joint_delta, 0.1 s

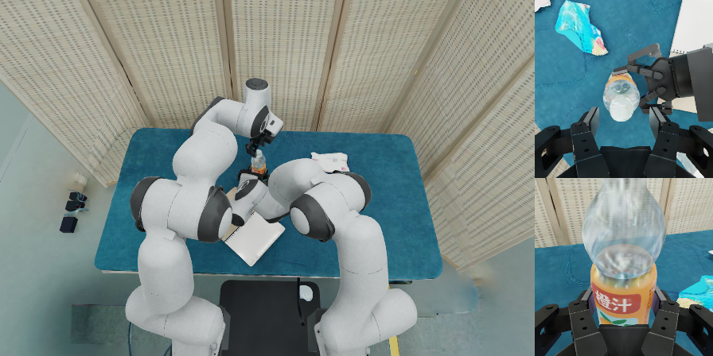R joints 19 40 20 -114 -119 121 102, 611 63 77, 89 -20 -42, -22 -97 0, 57. L joints -15 21 -3 -100 1 120 56, 614 61 235, -2 1 -100, -87 49 2, 55. Camera -86 15 1228, 50 1 -87, 3 -100 1

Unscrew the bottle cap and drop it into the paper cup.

R500500500500500500500460 L500508500485501534499501
